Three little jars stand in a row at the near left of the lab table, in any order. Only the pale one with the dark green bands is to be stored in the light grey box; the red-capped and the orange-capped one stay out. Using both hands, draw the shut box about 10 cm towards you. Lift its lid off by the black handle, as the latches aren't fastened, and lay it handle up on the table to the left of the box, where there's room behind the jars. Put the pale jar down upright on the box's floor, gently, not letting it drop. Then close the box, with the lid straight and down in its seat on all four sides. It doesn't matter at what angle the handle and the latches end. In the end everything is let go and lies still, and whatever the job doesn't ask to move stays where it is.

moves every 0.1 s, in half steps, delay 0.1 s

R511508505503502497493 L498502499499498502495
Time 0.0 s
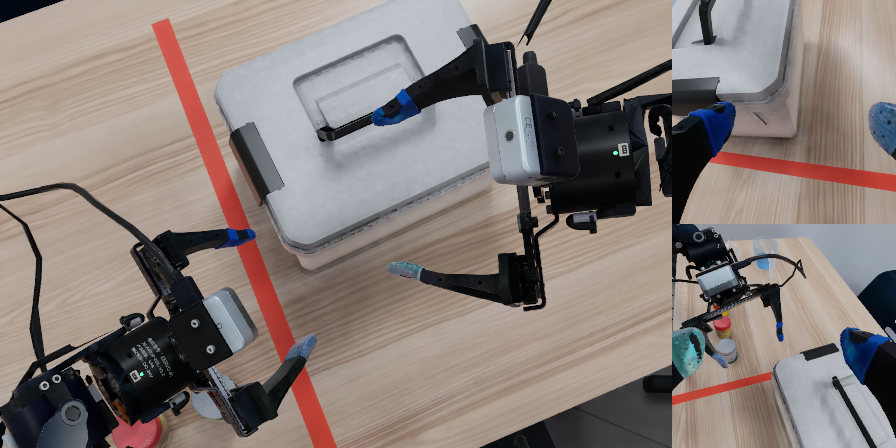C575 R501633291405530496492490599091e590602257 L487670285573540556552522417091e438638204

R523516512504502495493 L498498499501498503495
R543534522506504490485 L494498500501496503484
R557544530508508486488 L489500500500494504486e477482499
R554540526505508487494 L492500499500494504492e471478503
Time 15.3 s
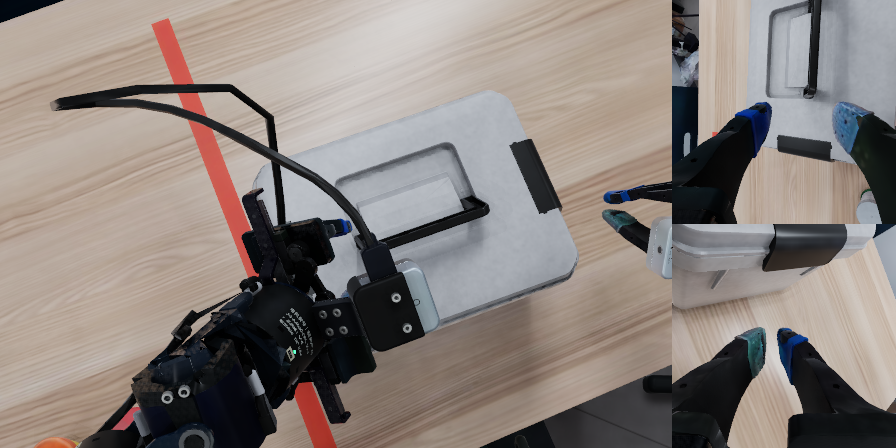C575 R554681305428557540506448585007e591604254 L501653288543569559534548419042e439634222

R503498503 L509490506
R503498503 L507494505
R503498503 L504498502
R503498503
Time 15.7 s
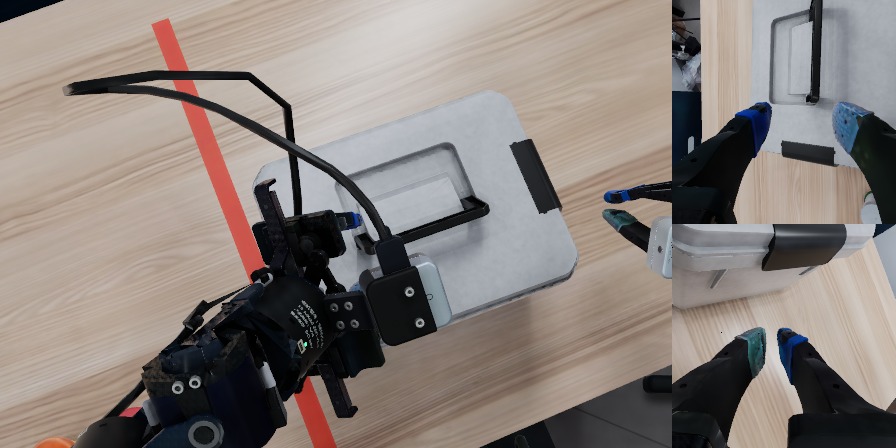C575 R554681305428557540506448585007e591604254 L503652288543569559532549419042e439633225

R503498503
R503498503
R503498503
hold
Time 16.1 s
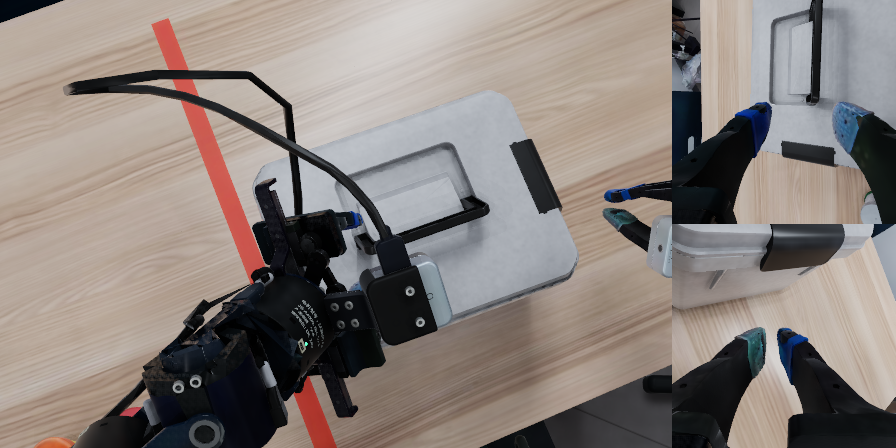C575 R554680305428557540506448585007e591604254 L503652288543569559532549419042e439633225

hold
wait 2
L514510502
L528520505498502499500
L544536514
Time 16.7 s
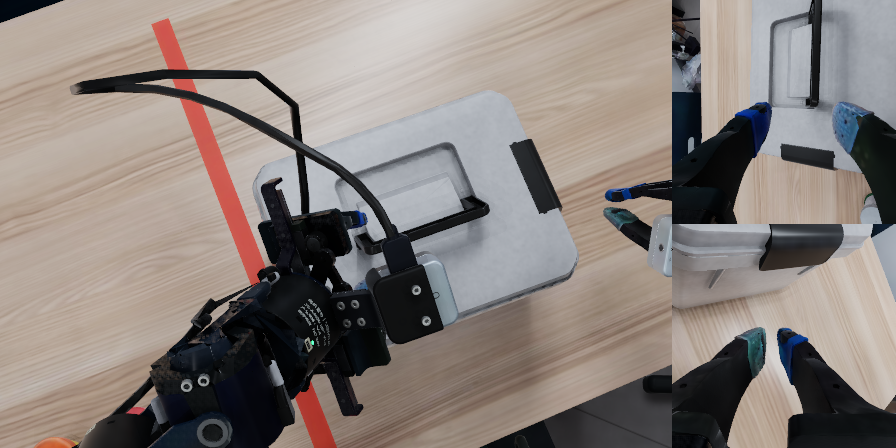C575 R554680305428557540506448585007e591604254 L505654289543569558531549419042e441634227

L550546520500504500500
L540536512
L532530517498502499484
L528534527501500498484
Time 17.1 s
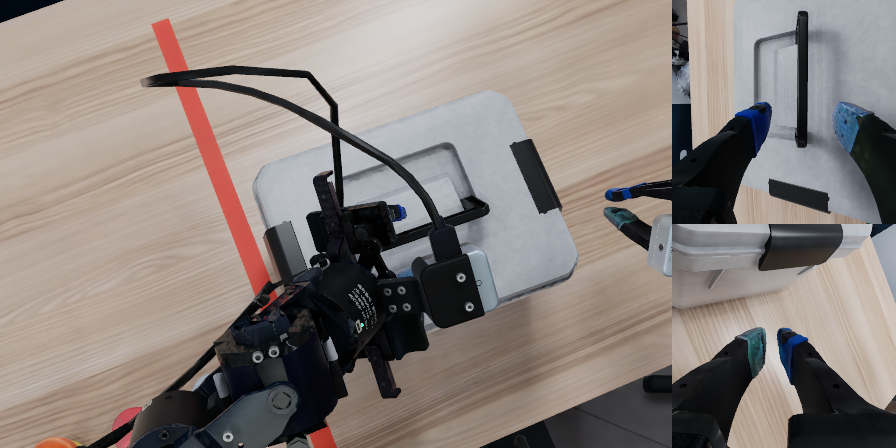C575 R554680305428557540506448585007e591604254 L512661292543570557530549418040e446636229

L521530522500500500489
L516518513
L508508507501500498473
L503504503501500498474
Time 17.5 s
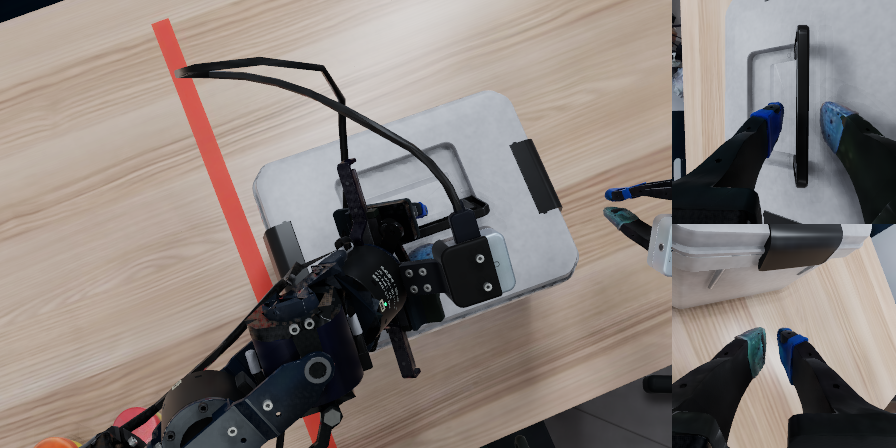C575 R554680305428557540506448585007e591604254 L515665296544570557530548418020e450636231

L500502500500500500487
L500502500500500500493
L500502500500500500493
L500502500500500500493
L500494500
L500488500
L499464502
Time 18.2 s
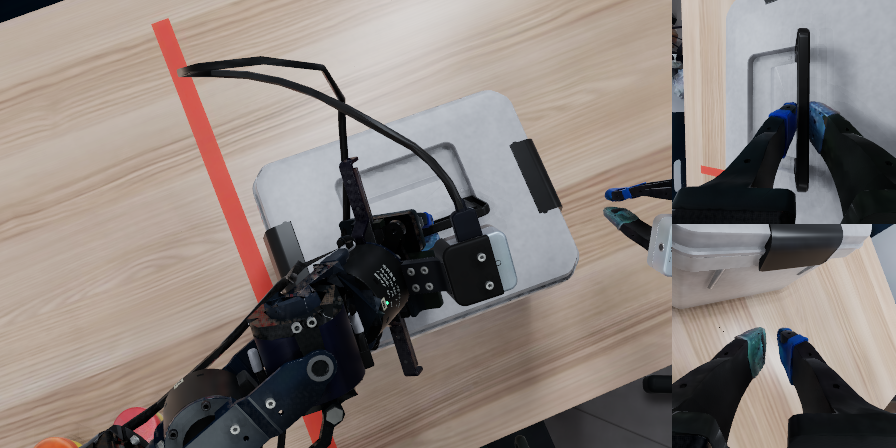C575 R554680305428557540506448585007e591604254 L516665296544570557530548418007e450636232

L499442502
L504434506
L506442507505500498493
L505466504
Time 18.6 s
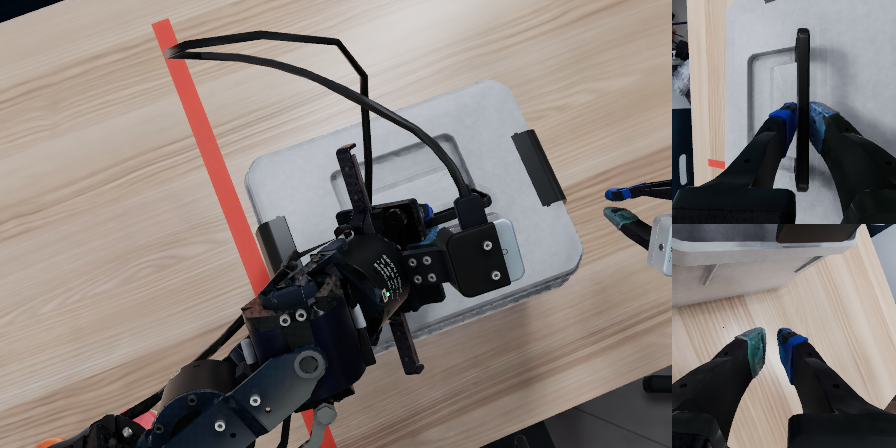C575 R554680305428557540506448585007e591604254 L515658296543571556530547417007e450635234

L505480504
L503490503
L501492503
L501492503
L501492503
L501492503
L501492503
L501494503
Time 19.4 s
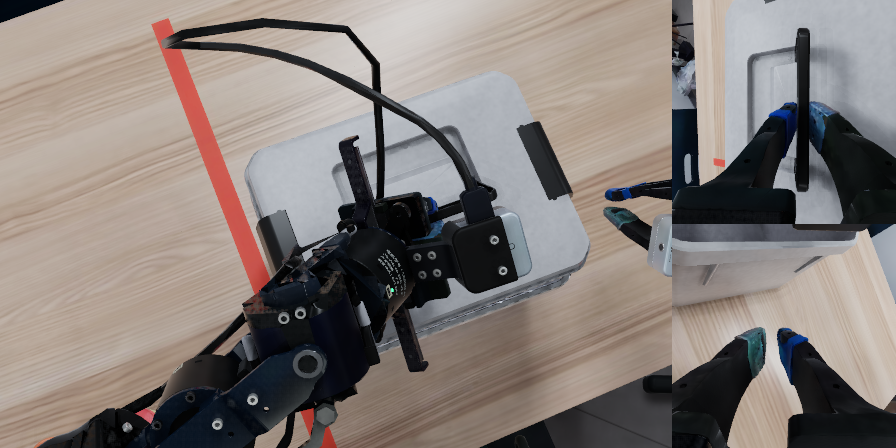C575 R554680305428557540506448585007e591604254 L515655296543571556530548417007e450634235

L501496503
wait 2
L483498500
L466498499
L441500497
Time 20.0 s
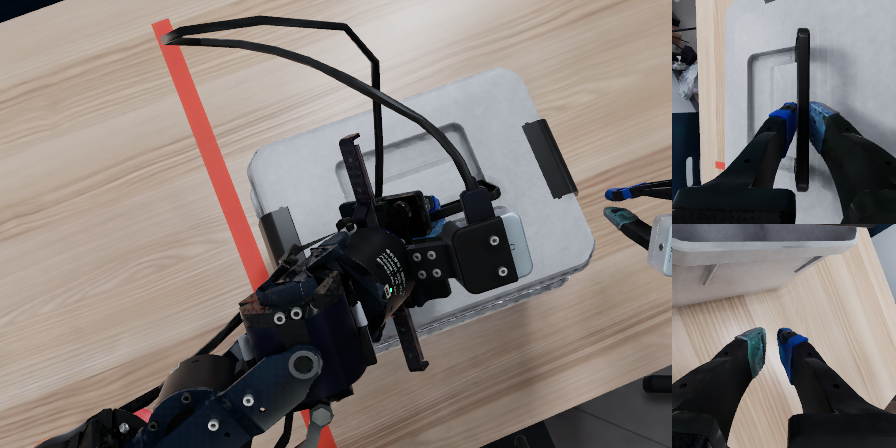C575 R554680305428557540506448585007e591604254 L514653295545569556530548417007e448634233

L421504498
L419504497e432472470
L417506496e433466468
L415504498
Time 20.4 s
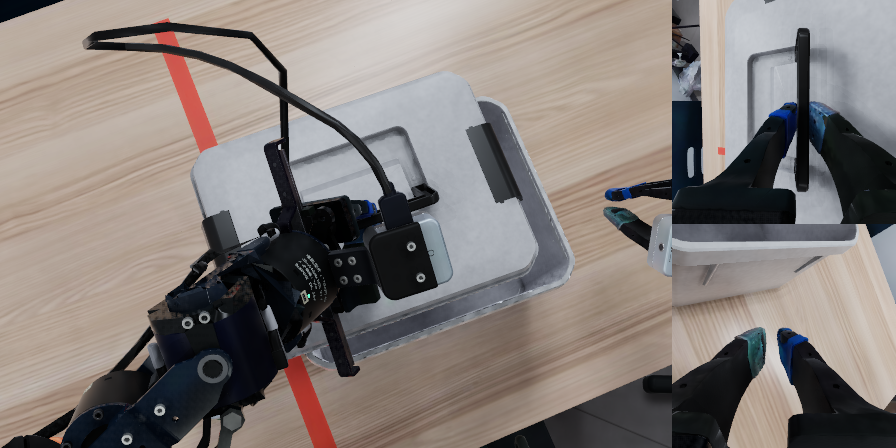C575 R554680305428557540506448585007e591604254 L502654295546569556530548417007e439631229

L413504497
L437502500
L438502498e459462474
L432502496e456454471
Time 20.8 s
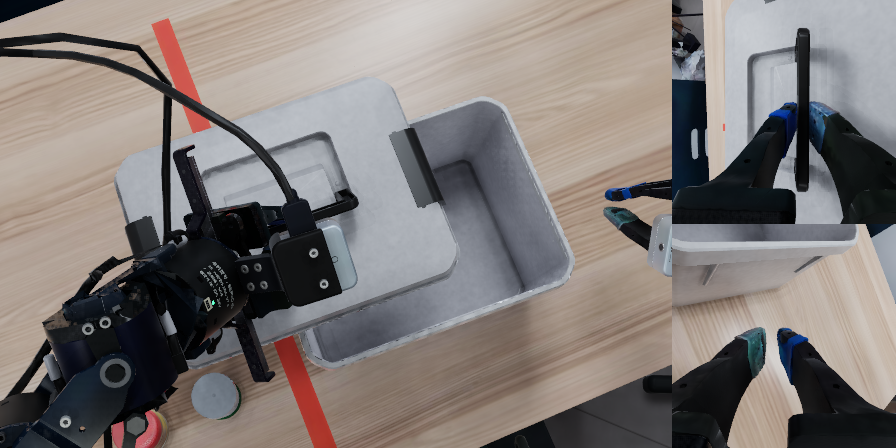C575 R554680305428557540506448585007e591604254 L489654294545569557530548418007e430626222

L410504498
L428504501498496504493
L433504501
L429500499e472458473
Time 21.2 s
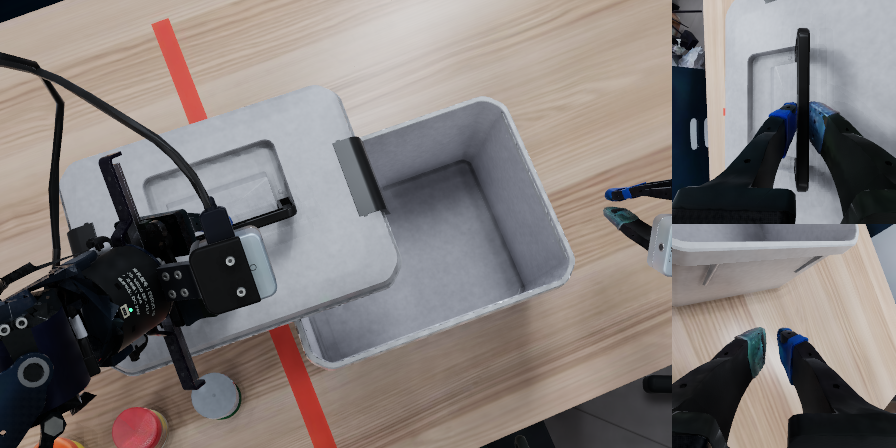C575 R554680305428557540506448585007e591604254 L477655293546570555529547417007e424619217

L414500499e471452471
L424502501500494506493
L430500502502494505493
L428504497
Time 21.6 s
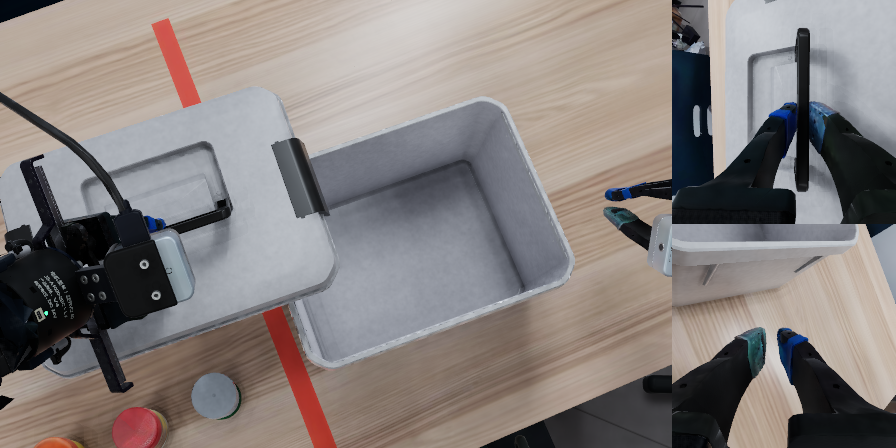C575 R554680305428557540506448585007e591604254 L465654292545570556529547417007e420613213

L417504496
L431504500499494502493
L443516503e493484495
L443532503e497490501
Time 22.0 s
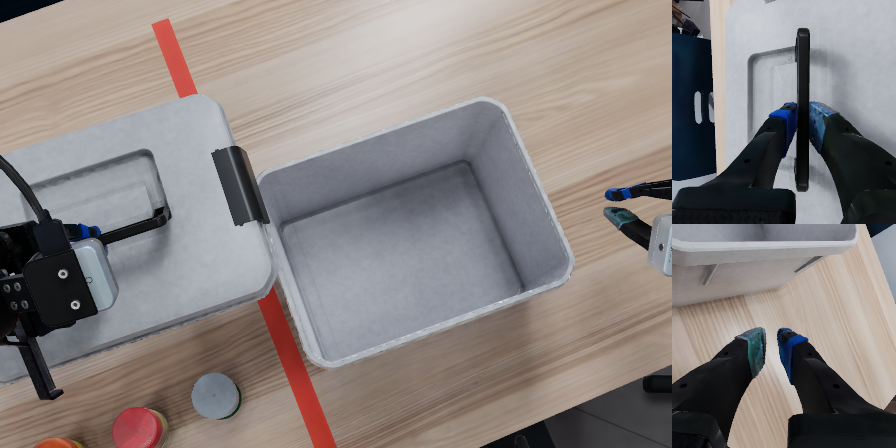C575 R554680305428557540506448585007e591604254 L453656291546569556529547417007e419610210

L441538502
L459550505
L481564505
L490578503
